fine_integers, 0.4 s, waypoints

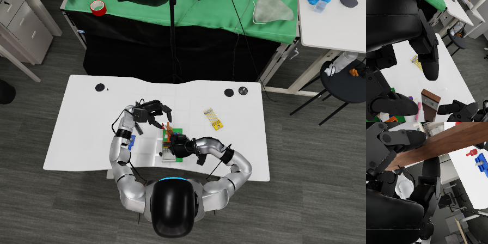R 256 -3 191, 77 35 -53, -52 83 -20, 17, tips 5 74 132, 3 99 127, -42 45 65. L 309 43 262, -59 -51 -63, -51 83 -21, 37, tips 13 -62 127, 11 -107 133, -36 -43 61. Camera -3 -33 1091, 36 0 -93, -2 -100 0
25556,-274,19147,-6910,20144,1162,1678,478,7392,13178,311,9865,12703,-4240,4531,6459,30916,4318,26183,5144,-22420,5232,3698,1281,-6190,12740,1133,-10738,13286,-3630,-4271,6055

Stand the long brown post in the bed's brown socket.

26019,-441,19568,-6613,20275,1188,0,470,7342,13192,300,9911,12717,-4240,4531,6455,30917,4328,26183,5133,-22424,5216,3378,1266,-6127,12752,1144,-10685,13275,-3630,-4272,6047
